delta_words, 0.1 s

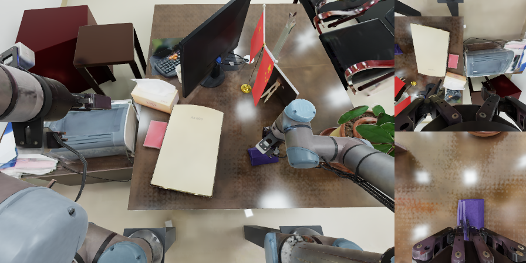R 310 751 276, 0 100 0, 15 0 -99, 9. L -260 368 241, -1 87 49, -100 0 -2, 87. Camera 804, 1 91 42, 100 -1 0

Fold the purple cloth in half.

R left 3 down 23 away 12 tipaway 0 close 9
